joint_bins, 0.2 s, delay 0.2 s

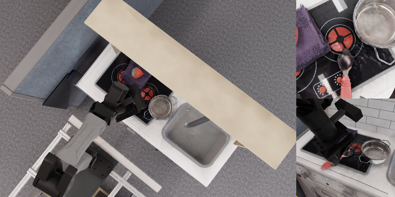R joints 7 77 37 -30 14 33, 236 11 23, 36 -20 -91, -48 -88 0, 50. Camera 255 -117 1251, 6 5 -100, 61 -80 -1

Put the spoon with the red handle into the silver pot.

128 128 128 128 128 128 173
